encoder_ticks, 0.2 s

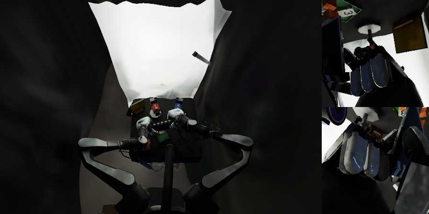R joints -15 -64 51 -75 -22 30, 422 -30 117, -24 62 -75, -95 -30 6, 4, tips 34 84 62, 34 56 67, 21 72 4, 37 72 -9, 51 70 -22. L joints 24 -57 30 88 71 -80, 388 75 123, 21 -82 -53, 96 28 -6, 26, tips 27 -98 81, 26 -46 83, 14 -73 20, 29 -74 7, 44 -78 -6. Camera -118 18 1182, 54 2 -84, 1 -100 -1
1878,1319,2624,1195,1794,2392,4,34,84,62,34,56,67,21,72,4,37,72,-9,51,70,-22,2323,1398,2389,3046,2855,1142,26,27,-98,81,26,-46,83,14,-73,20,29,-74,7,44,-78,-6

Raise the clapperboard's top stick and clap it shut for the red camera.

1879,1320,2622,1188,1799,2403,0,34,84,62,34,56,67,20,72,4,37,72,-9,51,70,-22,2323,1397,2389,3044,2860,1141,33,27,-98,81,26,-46,83,14,-73,20,29,-74,7,44,-78,-6
